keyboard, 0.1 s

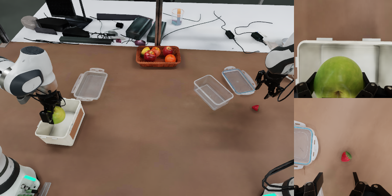R 585 734 629, -2 100 1, 37 2 -93, 61. L -434 740 494, -12 99 -9, 9 10 99, 81. Camera 863, 0 78 63, 100 0 0

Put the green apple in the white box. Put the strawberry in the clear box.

R> d2 f3 s1 e1 x1 L> f10 x41
